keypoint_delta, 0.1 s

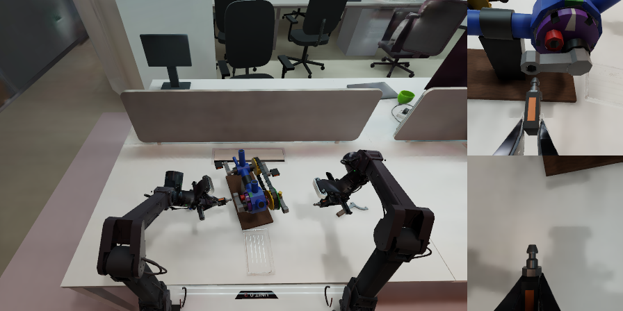R 336 745 435, -45 89 -8, -9 4 99, 11. L -60 762 452, 84 50 21, 28 -7 -96, 11. Camera 890, 0 74 67, 100 0 0

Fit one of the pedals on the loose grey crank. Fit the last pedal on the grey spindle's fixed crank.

R467510515495494496491493473 L499497503499498514505496493
